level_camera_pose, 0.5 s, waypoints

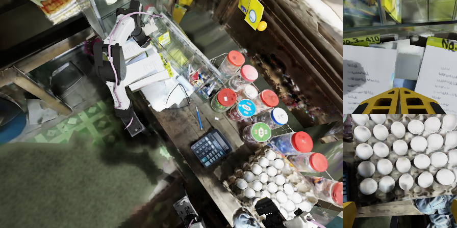R 355 652 -213, 40 88 25, 55 -2 -83, 94. L -138 844 577, 21 97 13, 60 -2 -80, 0. Camera 955, 0 98 21, 100 0 0
R589663197540588525555498417094 L466711394521597513560498420000

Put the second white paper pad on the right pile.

L464720405525596515557499418000
